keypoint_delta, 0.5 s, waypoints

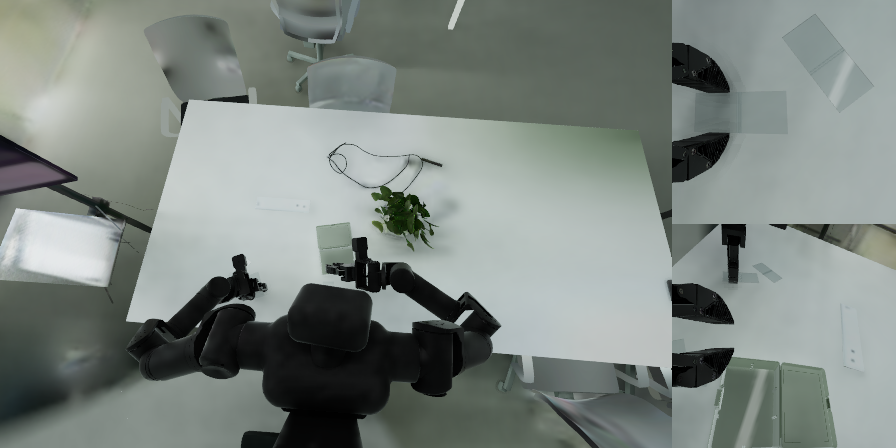R -14 1162 196, -58 77 26, 82 53 24, 27. L -341 1336 120, 1 100 0, 95 -1 32, 46. Camera 1360, 0 95 31, 100 0 0

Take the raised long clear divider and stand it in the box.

R492502506504502501497497498 L500490500491499498506499503
